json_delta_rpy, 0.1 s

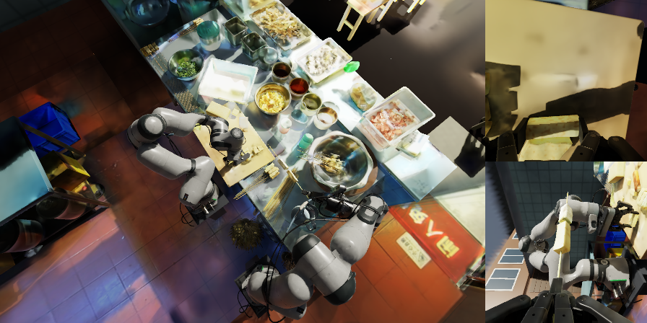R 392 -47 343, -50 86 0, -1 0 -100, 2. L 248 393 34, -16 -1 -99, -99 -2 16, 64. Camera 35 -19 1440, 18 24 -95, 80 -59 0

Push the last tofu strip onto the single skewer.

{"right": {"grip": 0.00}, "left": {"position": {"x": -0.6, "y": -0.9, "z": 14.4}, "rotation": {"roll": -0.1, "pitch": 0.3, "yaw": 0.3}}}
